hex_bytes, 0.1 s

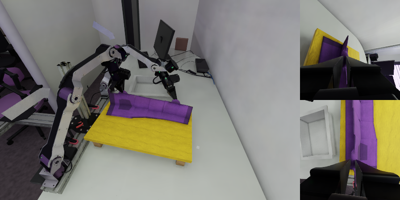R -161 459 634, 15 99 8, -20 11 -97, 12. L 147 496 605, 40 54 -74, -14 -77 -63, 8. Camera 679, 0 64 77, 100 0 0

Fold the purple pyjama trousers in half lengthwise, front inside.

7F77C885D802802819FFF8057657F47CE7F0802FFF
